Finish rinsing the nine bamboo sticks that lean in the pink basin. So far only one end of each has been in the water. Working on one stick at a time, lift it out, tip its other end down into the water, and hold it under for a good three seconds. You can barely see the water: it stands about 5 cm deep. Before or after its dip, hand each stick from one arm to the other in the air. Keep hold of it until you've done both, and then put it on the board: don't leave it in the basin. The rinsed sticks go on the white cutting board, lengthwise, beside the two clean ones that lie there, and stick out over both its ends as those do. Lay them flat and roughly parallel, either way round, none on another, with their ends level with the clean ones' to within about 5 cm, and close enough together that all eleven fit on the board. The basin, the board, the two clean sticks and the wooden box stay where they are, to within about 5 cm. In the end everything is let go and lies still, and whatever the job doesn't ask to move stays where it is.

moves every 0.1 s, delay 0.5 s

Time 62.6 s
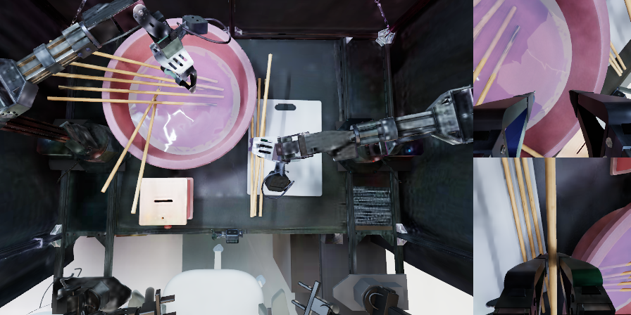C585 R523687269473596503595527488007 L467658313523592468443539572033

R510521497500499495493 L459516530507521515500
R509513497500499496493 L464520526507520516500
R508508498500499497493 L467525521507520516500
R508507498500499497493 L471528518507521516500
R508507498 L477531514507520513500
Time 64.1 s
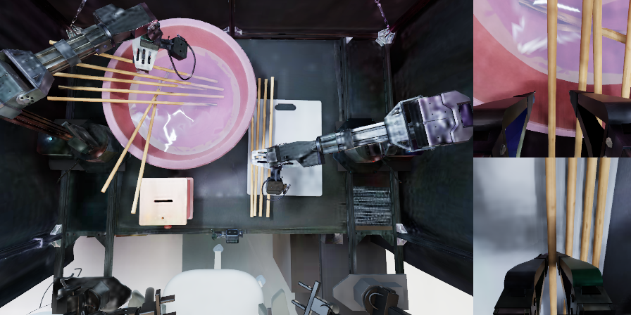C585 R533711265499600499600501493007 L428681343463593502507500600033

hold
hold
hold
hold
R499500500 L500504500
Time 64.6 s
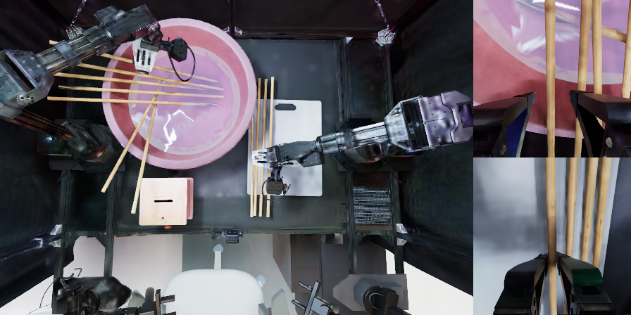C585 R533711265499600499600501493007 L427682343462592502507501600033

R499501500 L500508500
R498502500 L500511500
R498503500 L500512500
R497504500 L500511501
R497504500 L500511501
R498504500 L501513501
R498505500 L500514500
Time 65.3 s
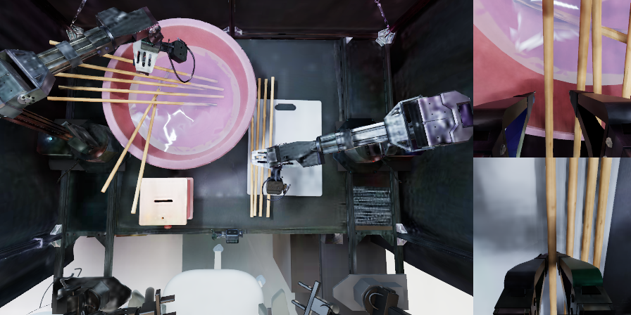C585 R533711265500600499600500493007 L427683342461592501507501600033

R499503500 L500509501
L500504500
hold
hold
hold
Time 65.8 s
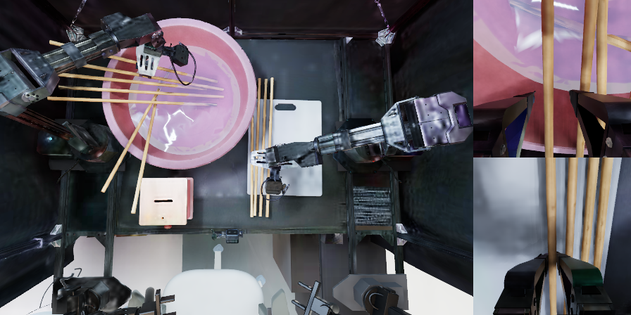C585 R533713265500600499600500493007 L427689342461592501507501600033

R500500500500500500514 L501500501500500500467
R499499500500500500507 L500501501500500500467
R500497500 L500500501500500500480
R500495500
R499490500
R497485500
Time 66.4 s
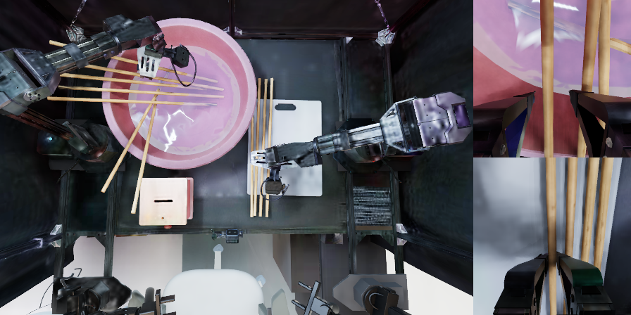C585 R533713265499600499600501493008 L427690342461592502507501600027

R493473501500500504500 L502489500500498497496
R489462501500501507500 L503479500499496494496
R484451503501502512500 L510460500498491488496
R480444505502503515500 L515445501498488483496
R476441507503504519500 L527438496497484480496
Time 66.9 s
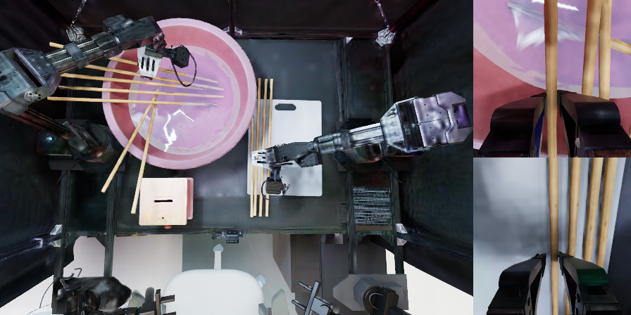C585 R534712265502600500600498493014 L427690342461592501507501600005

R473441508503504521500 L536437491497482478496
R473442509503504522500 L548442485498480477496
R472441509503505523500 L555447481498480477496
R473439509504506523500 L562455480500481477496
R475439509504506523500 L567461479501482477496
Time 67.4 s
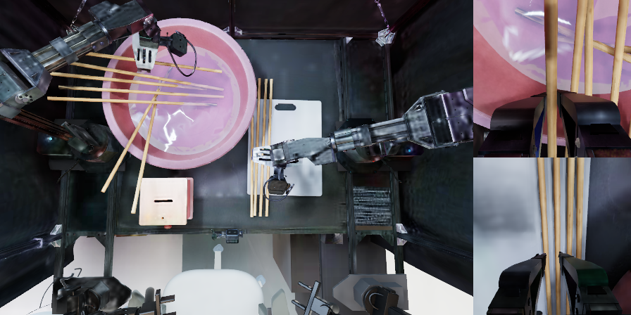C585 R529694267487599502599513491014 L432676341475597493494506600005

R476438509504505523500 L572475484504481478496
R477437508504505523500 L574488489506480480496
R478436509504505523500 L570509494507479481496
R479435508504505524500 L564524496508479482496
R483443507503503521500 L549538496509480483496
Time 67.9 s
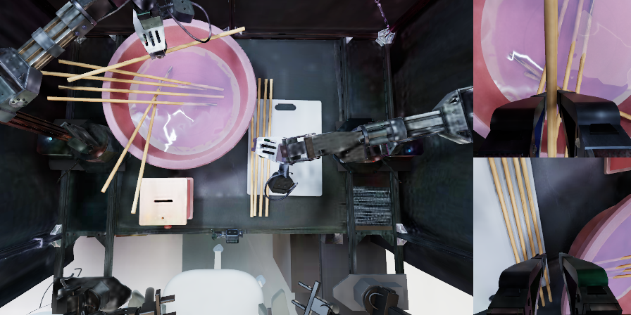C585 R520674270461592508590540486014 L452659335505599488467513593005

R486450506502502518500 L537545494509481483496
R490467504501502512500 L526542493509484484496
R494480501500501507500 L518535493509487485496
R496488500500500504500 L511522495508491488496
R496488500499501503500 L508512496507495491496
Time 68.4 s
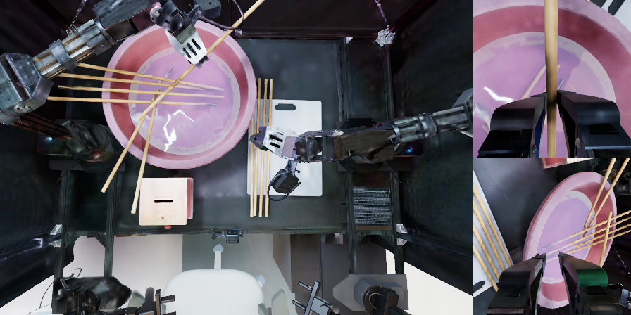C585 R512649274434573517571569483014 L482664331535594506439518577005

R496489500499501503500 L505501498505498494496
R497490500499501503500 L503496499503500496496
R498494500 L502492500502500497496
R498496500 L501492500
R499498500 L501492500
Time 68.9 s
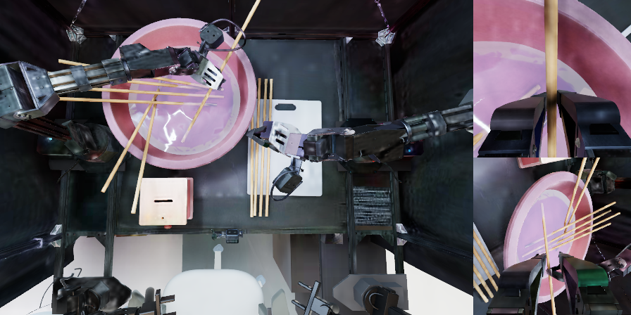C585 R510643275428567519565574484014 L489681329545586523427521565005

L502491500
L501493499
L501496499
L500498500
hold
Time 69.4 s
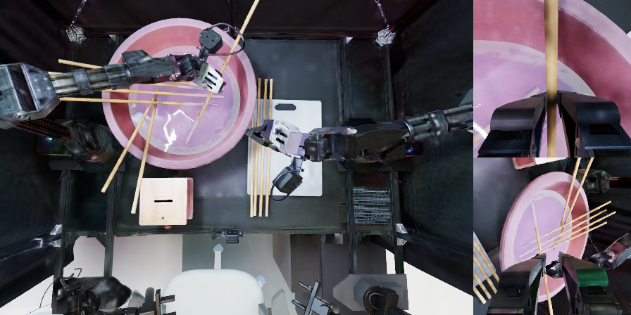C585 R509641275427566519564575483014 L490683329547584526426521564005

hold
hold
hold
hold
hold
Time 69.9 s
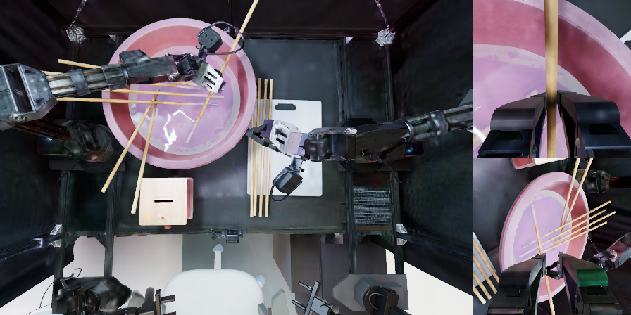C585 R509641275427566519563575482014 L490681329549583527427522564005

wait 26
R500500500500500500536 L499487498495501501496
R500500499500500500536 L497474496490501502496
R500500500500500500523 L499450491482499500496
L499434486476498498496
L507433473474496493496
L514439460475494488496
R492508502 L521457446477491486496
R483515505 L525472437478491485496
R475524508 L524489437480492488496
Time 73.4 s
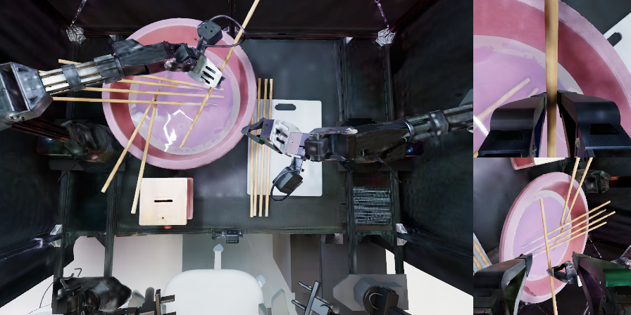C585 R509641275427566519563575482050 L489669324547588510427532560005

R472528512 L519503443481493491496
R473527512 L512509459485494495496
R474525511 L509509469488495497496
R479519509 L505506484493497498496
R484514508 L502503492497499499496
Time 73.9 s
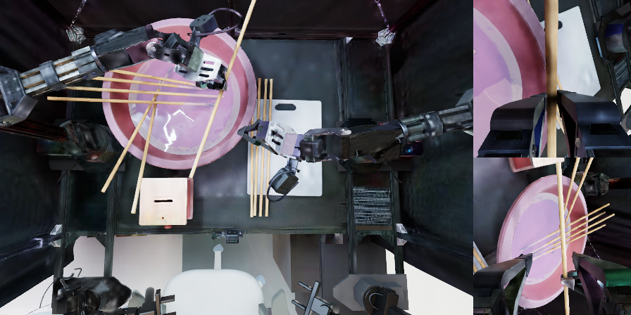C585 R506643275426565518563576483050 L496652305561578490429560536005

R491508506 L501501498
R496503505
R498501504
R499500504
R499500504
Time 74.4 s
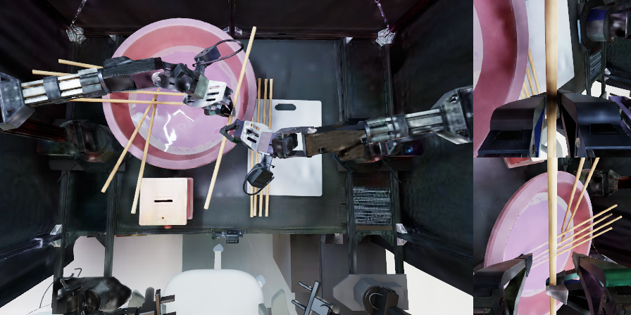C585 R495653277427566518563575483050 L501655291568571482431570519005

R499501504
R499500503
R499500502
hold
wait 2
R500500501500500500460
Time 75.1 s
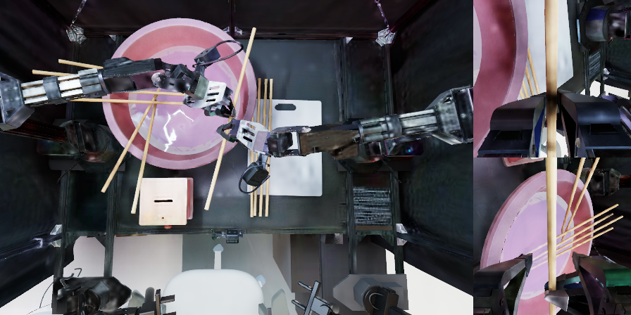C585 R494654279427566518563576483050 L501655290568571481431571518005

R500500500500500500460
R500500500500500500464
R500500500500500500483
R500500500500500500493
R500500500501500500493
R500500500500500500493
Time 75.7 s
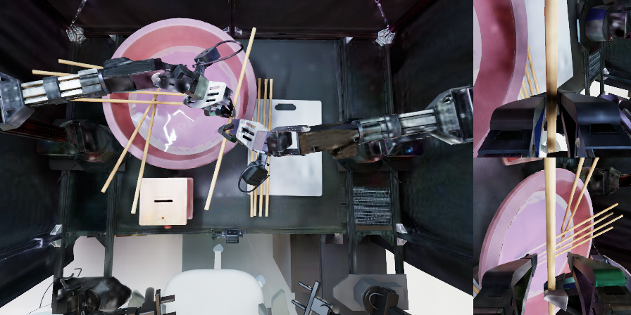C585 R494654279427565518563576483017 L501655290568571481431571518005

hold
hold
hold
hold
hold
L500500500500500500518
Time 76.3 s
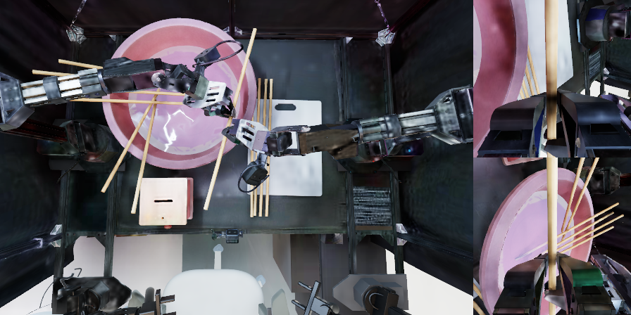C585 R494654279427566518563575482008 L501655290568571481431571518005

L500500500500500500518
L500500500500500500514
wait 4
L488492503500502501500
L477483507501503502500
R510510496500498495493 L461482513502510506500
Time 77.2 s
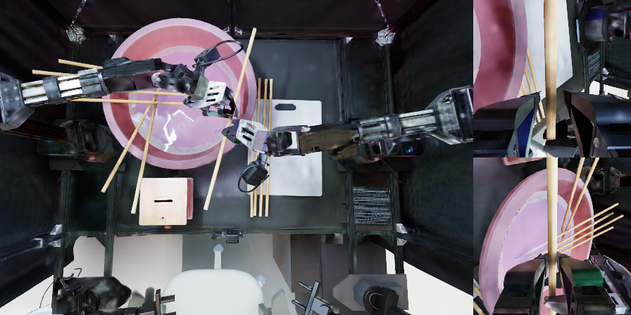C585 R494654279427566518563575483008 L501655290568571481432571518022

R521520492499497489493 L449484521504516510500
R538537487496496481493 L451493522505520512500
R551548484494494476493 L457500519505521512500
R557554481493493473493 L461507515506522513500
R558556481493493473493 L462512515506523513500
R556558482494494472493 L458514516507523513500
R556560483494494471493 L455514516508522514500
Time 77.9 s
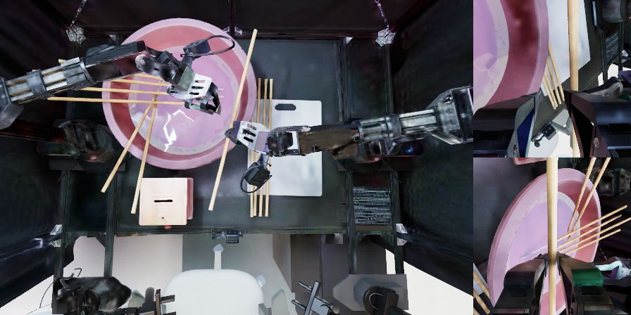C585 R499660278434573516572568484008 L485652294554580472428561534022

R554563483495494471493 L447513515508522514500
R552566484496494471493 L441512514507522514500
R544562486497495476493 L435512515507521515500
R537557488498496480493 L433512514507521515500
R526543491499497487493 L440516513507521515500
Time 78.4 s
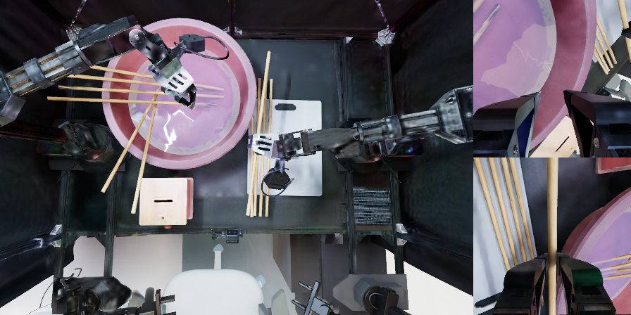C585 R519680272462592505592538488008 L469657298528590466435544562022

R517533494499497492493 L448519513507520516500
R512520496499498496493 L460524514508520516500
R510511497500499497493 L468528513508521516500
R510506498500499497493 L477532511508520514500
R509505498500499497493 L482535510507518512500
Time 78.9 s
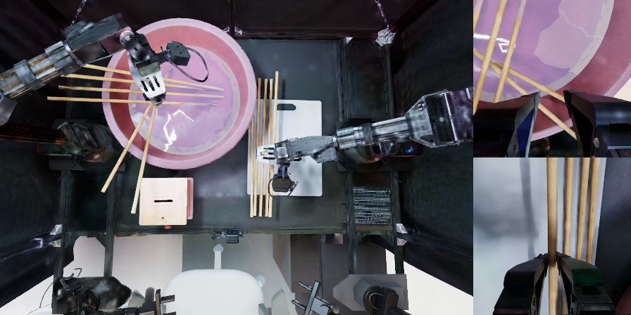C585 R535705267494600500600506493008 L444663304497596472456523587022

R509505498500499497493 L488533507505512509500
R509505498500499497493 L491530504503507506500
R508504498 L494520502501503504500
R505502499 L496510500
R502501499 L496504500
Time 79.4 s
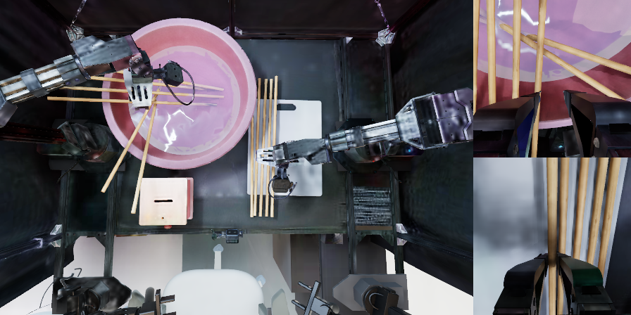C585 R536710266497600499600503495008 L429674309471595489483506598022

L497503499
L497502499
L497502499
L498502499
L498501499
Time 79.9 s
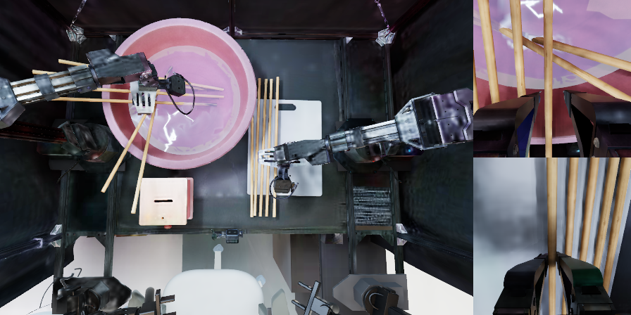C585 R539711266499600499600501495008 L427683311465594496491501600022

hold
hold
hold
L500504500
L500508500
R499501500 L500511500
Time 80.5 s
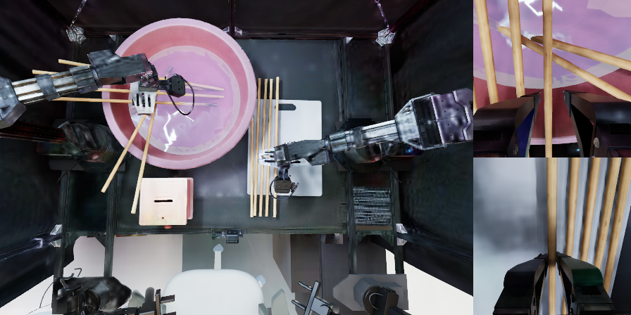C585 R539711266499600499600501496008 L426683311464593496491501600022

R499503500 L501511501
R499504500 L501512501
R499505500 L501512501
R500505500 L500513500
R500505501 L501513500
R500503500 L500509500
L500504501
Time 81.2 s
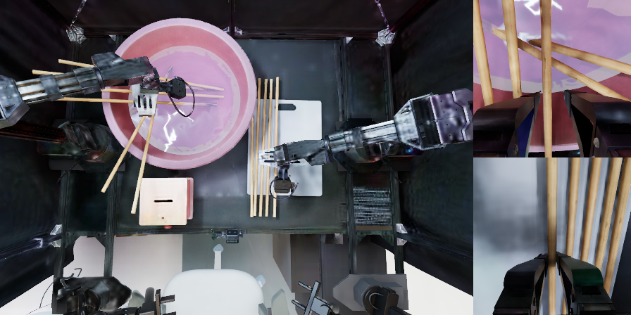C585 R538712266499600499600501496008 L426687311463593495491502600022

hold
hold
hold
R500499501500501500514 L501501500500500499478
R500498500500500500507 L501501501500500499478
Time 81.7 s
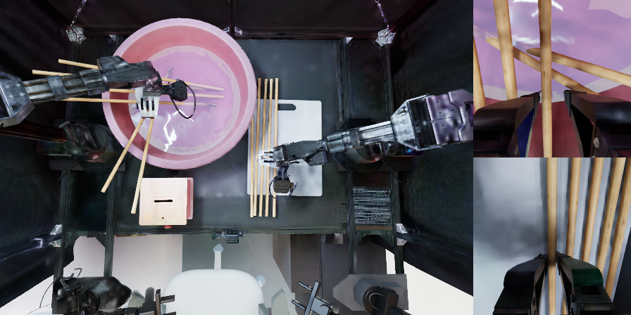C585 R538713266499600499600501496008 L426691310463593495491502600022

R499496500 L500500500500500500490
R499494500
R499488500
R496483500500501502500
R489469500501504506500 L504491501500499498496
R484458501501506508500 L509482502501499497496
